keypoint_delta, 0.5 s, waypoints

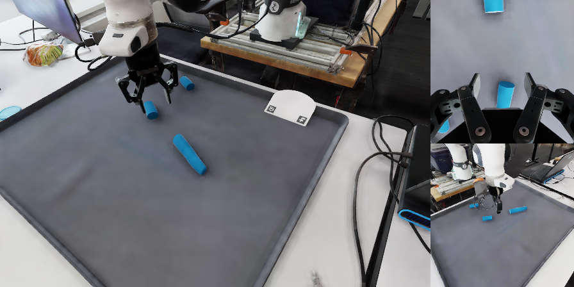R -176 401 535, 1 100 -2, -87 -1 -49, 65. Camera 474, -5 72 70, 100 6 0

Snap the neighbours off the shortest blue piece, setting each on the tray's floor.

R593512372489499512509501499
